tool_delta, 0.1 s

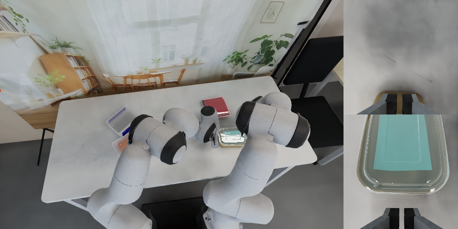R 453 1115 580, -27 96 0, -3 -1 100, 5. L 233 1116 578, 25 97 1, -3 0 100, 6. Camera 1182, -2 83 55, 100 2 0

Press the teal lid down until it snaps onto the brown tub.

R499500500500499500502 L499499499500500500501
